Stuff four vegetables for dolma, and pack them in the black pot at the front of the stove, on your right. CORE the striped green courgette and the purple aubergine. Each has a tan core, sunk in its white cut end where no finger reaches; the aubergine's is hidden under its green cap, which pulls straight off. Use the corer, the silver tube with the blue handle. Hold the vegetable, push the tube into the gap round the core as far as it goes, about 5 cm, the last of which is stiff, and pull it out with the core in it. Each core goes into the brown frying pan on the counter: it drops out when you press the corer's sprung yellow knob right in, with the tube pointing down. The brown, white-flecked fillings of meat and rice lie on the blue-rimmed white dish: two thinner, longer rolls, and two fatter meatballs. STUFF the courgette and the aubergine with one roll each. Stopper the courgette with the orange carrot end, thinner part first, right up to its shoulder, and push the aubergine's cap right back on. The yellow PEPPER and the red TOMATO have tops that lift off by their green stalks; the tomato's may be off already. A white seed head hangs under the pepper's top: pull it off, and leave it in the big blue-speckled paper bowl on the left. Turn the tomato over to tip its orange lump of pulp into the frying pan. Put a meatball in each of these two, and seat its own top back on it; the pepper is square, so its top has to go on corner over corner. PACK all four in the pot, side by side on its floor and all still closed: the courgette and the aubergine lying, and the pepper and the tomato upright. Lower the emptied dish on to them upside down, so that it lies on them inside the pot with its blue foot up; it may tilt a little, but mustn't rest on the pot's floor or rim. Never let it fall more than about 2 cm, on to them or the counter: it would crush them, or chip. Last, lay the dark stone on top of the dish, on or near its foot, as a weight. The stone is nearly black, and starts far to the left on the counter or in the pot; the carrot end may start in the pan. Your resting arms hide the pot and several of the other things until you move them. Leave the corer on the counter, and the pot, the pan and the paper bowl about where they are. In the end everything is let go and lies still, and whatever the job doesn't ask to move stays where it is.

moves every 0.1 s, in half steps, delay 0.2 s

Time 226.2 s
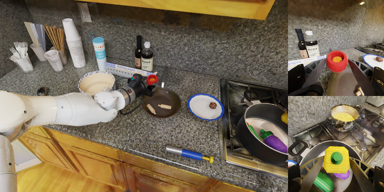C546 R637625340549581532553501415058e600566238 L511640407566520572574499433059e414581307

R520504498498506500490 L522506506500502498490
R520504498498506500490 L521506504
R512504497 L511502504
R508504498500504498490 L511502502502502500490
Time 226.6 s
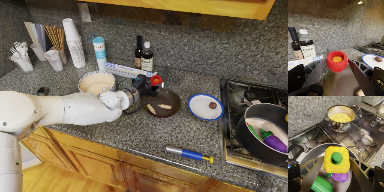C546 R639625340550581530551500414058e600566239 L514641408567520572573499432059e417582308

R508504498 L513502503
R510504498 L517504502500504498490
R510504498 L513500501
R508504498 L507500503
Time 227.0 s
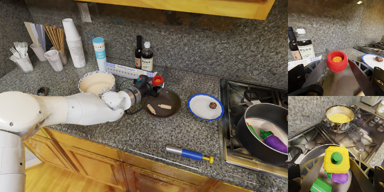C546 R640626340551581529549500413058e600565240 L516642409568519571572500431059e419583309

R506504499 L509502502
R504504499 L508502500
hold
hold
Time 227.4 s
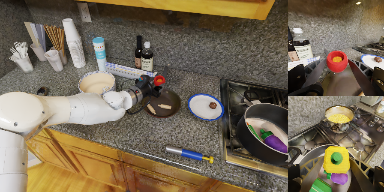C546 R641626340551581529549500413058e600566240 L518642409569519570571499430059e421584309

hold
L500500502518506519490
L500500502537510537490
L497498503555514556490
L496500501568518567490
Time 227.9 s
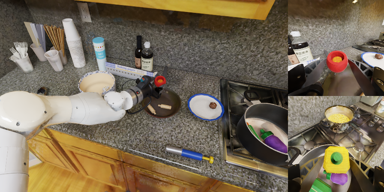C546 R641626340551581528549500413058e600566240 L519643409569519570569512428059e423583310

L496502501571518571490
L492504502569518571490
L491500504569518573490
L491500506571518573490
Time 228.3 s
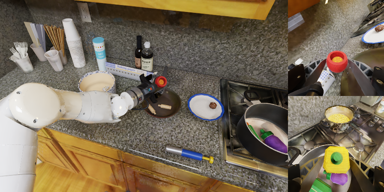C546 R641626340552581528549500413058e600566240 L519642409570518569533578447059e435575310

L493500506571518571490
L491502504571518573490
L493498504571518573490
L493498504571518571490
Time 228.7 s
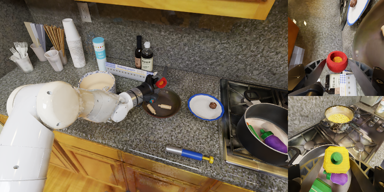C546 R641626340552581528549500413058e600566240 L519642409570518569486598489059e446571309

L493498504571518571490
L493500504571518573490
L495502503571520573490
L495504503571520573490
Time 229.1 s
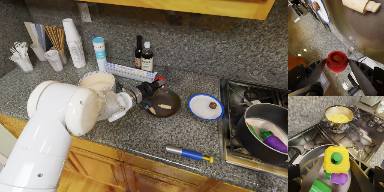C546 R641626340552581528549500413058e600566240 L519641409570518569441569541059e458570306

L492504502558514559490
L494504501545510547490
L492504502524506527490
L492506502506502509490
